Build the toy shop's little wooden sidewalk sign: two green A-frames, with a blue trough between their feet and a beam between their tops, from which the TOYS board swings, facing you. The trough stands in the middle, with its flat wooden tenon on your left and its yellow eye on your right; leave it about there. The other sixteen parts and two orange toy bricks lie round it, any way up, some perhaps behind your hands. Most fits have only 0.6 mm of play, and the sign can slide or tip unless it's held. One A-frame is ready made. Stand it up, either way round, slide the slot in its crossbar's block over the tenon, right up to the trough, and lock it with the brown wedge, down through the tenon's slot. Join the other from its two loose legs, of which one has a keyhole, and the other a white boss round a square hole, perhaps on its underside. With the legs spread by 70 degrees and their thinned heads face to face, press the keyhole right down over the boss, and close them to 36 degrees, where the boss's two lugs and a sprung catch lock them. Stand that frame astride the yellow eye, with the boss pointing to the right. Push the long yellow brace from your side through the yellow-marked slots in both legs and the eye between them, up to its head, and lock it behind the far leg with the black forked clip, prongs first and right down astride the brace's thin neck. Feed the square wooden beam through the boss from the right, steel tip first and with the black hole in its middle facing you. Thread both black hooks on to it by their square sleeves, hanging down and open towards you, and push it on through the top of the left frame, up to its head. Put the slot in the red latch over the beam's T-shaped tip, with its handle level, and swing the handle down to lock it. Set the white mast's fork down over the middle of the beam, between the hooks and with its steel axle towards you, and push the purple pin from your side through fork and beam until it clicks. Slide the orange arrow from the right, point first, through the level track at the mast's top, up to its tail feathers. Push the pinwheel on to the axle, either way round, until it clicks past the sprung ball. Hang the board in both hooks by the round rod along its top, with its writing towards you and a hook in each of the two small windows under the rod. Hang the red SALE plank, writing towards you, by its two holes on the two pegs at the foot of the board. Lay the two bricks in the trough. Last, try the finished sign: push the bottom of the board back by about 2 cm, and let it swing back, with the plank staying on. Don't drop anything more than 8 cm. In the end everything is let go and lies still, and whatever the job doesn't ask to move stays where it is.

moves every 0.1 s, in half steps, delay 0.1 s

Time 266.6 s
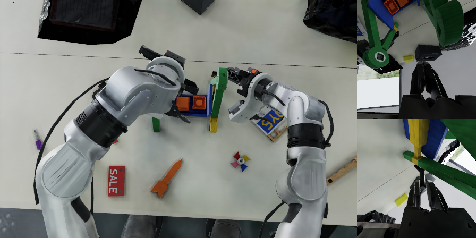C577 R528690316447561559425433502011e551647250 L499656311516575564410485540000e462619253

R498504496
R500504498
R502506498
R500506496
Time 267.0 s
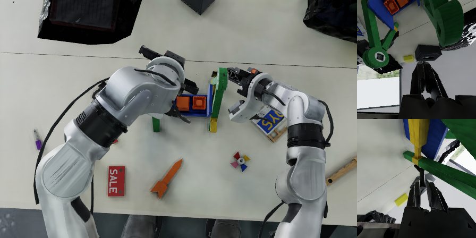C577 R528690316447561559425433502011e551647250 L499656311516575564410485540000e462619253

R498504496
hold
R502504498
R502504498
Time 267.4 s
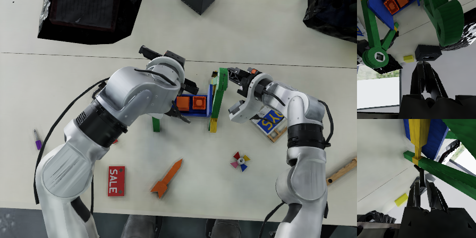C577 R528690316447561559425434502011e551647250 L499656311516575564410485540000e462619253

R502500498
R500494498
R500492496
R501492494500500498490
R499490494
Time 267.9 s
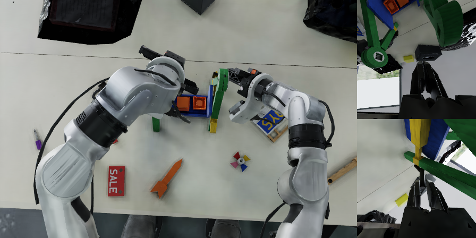C577 R529691315448563558424435504011e552647249 L499656311516575564410485540000e462619253

R494480499504498500490
R492478501
R492480499502496504490
R492480503503496506490
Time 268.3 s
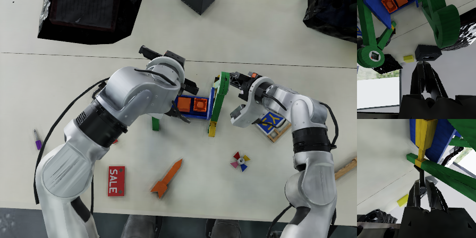C577 R529691313450566556422438504011e555647248 L499656311516575564410485540000e462619253

R492480505503496506490
R493478507504498504490
R495478507506500503490
R495478508506500503490
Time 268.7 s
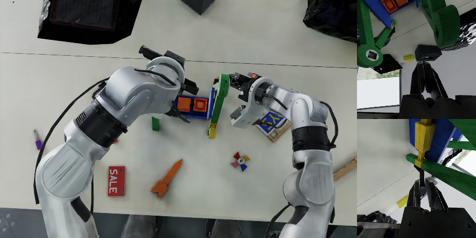C577 R529692313449567554422438504011e555647248 L499656311516575564410485540000e462619253

R493480509507500505490
R495486507504500504490
R496490504
R498492504
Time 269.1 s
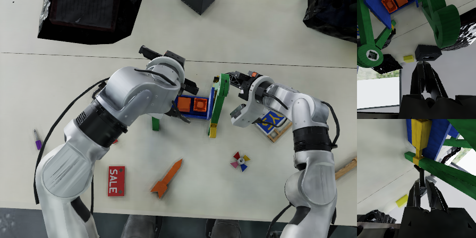C577 R529690313449565556423437503011e555646248 L499656311516575564410485540000e462619253

R498494502
hold
hold
hold
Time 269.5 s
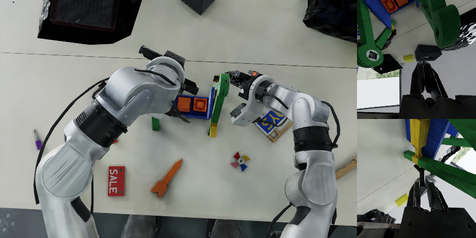C577 R529689314449565556423436503011e555646248 L499656311516575564410485540000e462619253

hold
R498502500500502502490
R498506498500504500490
R500510498
R500512498
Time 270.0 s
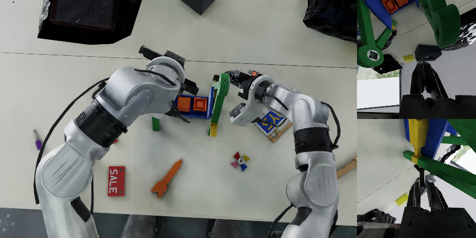C577 R528689314449564557423436504011e556647248 L499656311516575564410485540000e462619253

R500514498
R500516498
R502518496
R501520494
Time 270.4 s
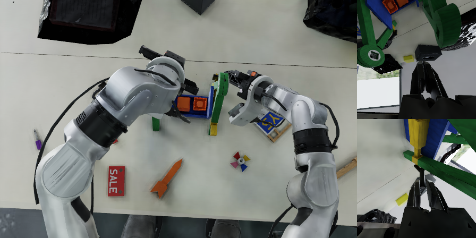C577 R528690314449564558424436504011e556647247 L499656311516575564410485540000e462619253

R503522494
R503524494
R503524492
R503522492496500496490
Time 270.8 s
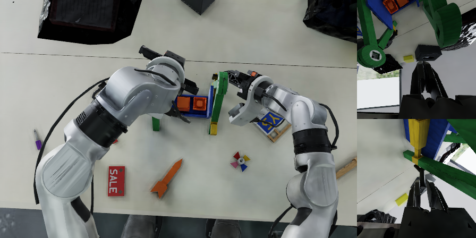C577 R528690315448562559424435503011e556648247 L499656311516575564410485540000e462619253

R503522492494500497490
R503522492494502497490
R503522492494502497490
R503520492495500494490
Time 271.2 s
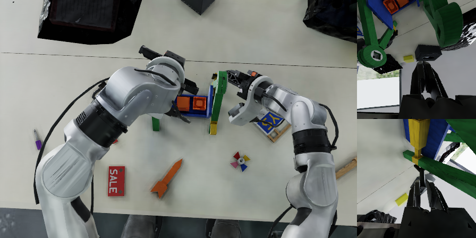C577 R528690315448562559425434503011e556648247 L499656311516575564410485540000e462619253

R503520492493500495490
R503520492494500497490
R503520492494500497490
R503520490494498497490
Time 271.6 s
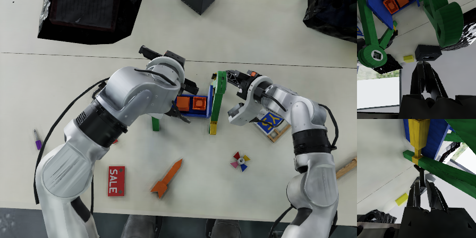C577 R528690315448562559425434503011e557648247 L499656311516575564410485540000e462619253

R501520490495498494490
R501522490495498494490
R503520492495500494490
R503520492494500497490
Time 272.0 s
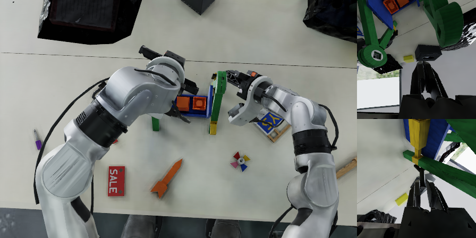C577 R528690315448562559425434503011e557648247 L499656311516575564410485540000e462619253

R503520492494500497490
R503520490493498495490
R503518490492498495490
R505518490491496493490
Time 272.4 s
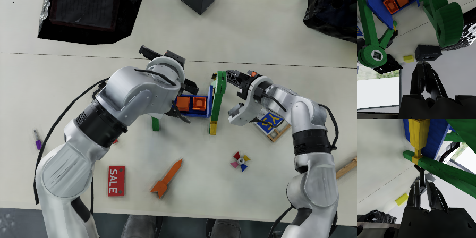C577 R528690315448562559425434503011e556648247 L499656311516575564410485540000e462619253

R505518490491496493490
R507516489491496493490
R507514489492498495490
R505506493496498496490
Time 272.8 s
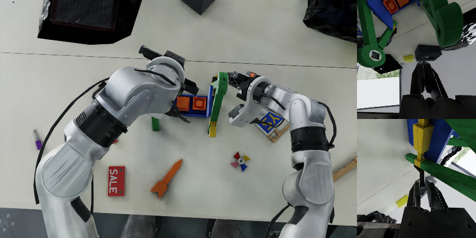C577 R528692313449565556423436504011e555647248 L499656311516575564410485540000e462619253

R506500497498498496490
R506502497497496494490
R506500499496498496490
R504502498
